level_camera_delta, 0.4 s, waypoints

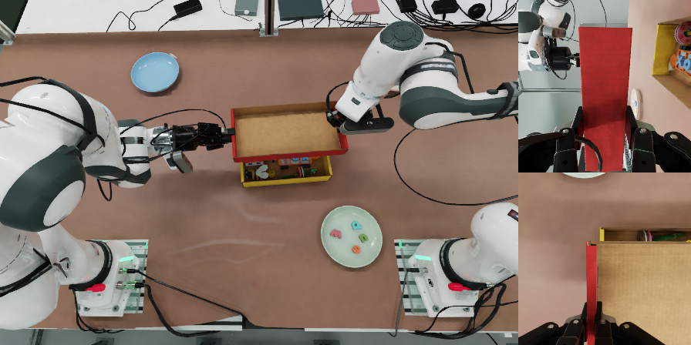R 234 731 395, -4 100 -1, -100 -4 -8, 10. L -97 730 374, 100 0 7, 0 100 0, 42. Camera 938, -2 94 33, 100 2 0

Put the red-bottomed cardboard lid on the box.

R500500500500500500524 L499500499500500500460
